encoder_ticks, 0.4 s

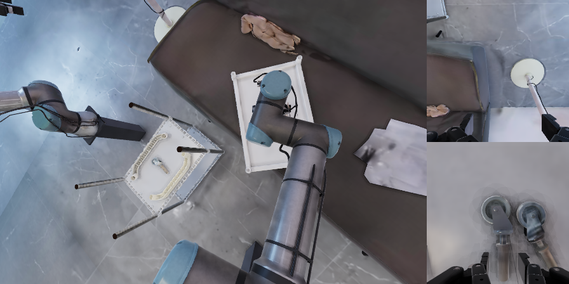R joints 111 -41 72 -117 -87 -196, 633 -164 76, -8 2 -100, 61 -79 -6, 41. L joints 73 -126 111 -102 -82 -16, 372 637 522, 47 0 -88, -2 100 -1, 88. Camera 515 -282 875, -15 28 -95, 62 -72 -31
3316,1580,2864,720,1057,-180,41,2878,611,3313,887,1113,1862,88

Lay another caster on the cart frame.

3316,1589,2866,711,1057,-180,41,2878,611,3313,887,1113,1862,88
